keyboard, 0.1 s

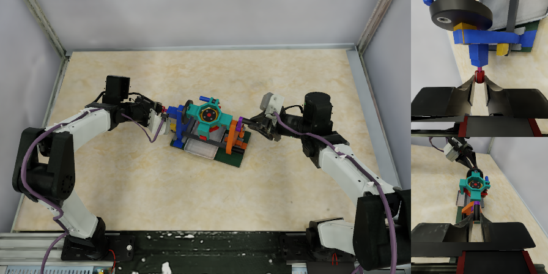R 101 777 476, -87 26 41, 35 -24 90, 16. L -183 857 584, 67 63 39, -25 70 -67, 22. Camera 953, -3 87 49, 100 4 0

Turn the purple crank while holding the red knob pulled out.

R> x16 L> x22
